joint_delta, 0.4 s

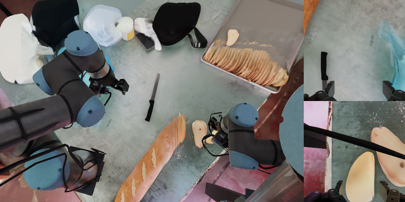R joints 96 -65 152 -176 -90 39, 284 -192 29, 0 0 -100, 53 85 0, 69. L joints 56 -102 140 -128 -90 -34, 340 290 212, 0 1 -100, 0 100 1, 87. Camera 84 -9 871, 34 18 -92, 22 -97 -11

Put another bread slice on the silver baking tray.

R513547506447500513499 L500500500500500500501
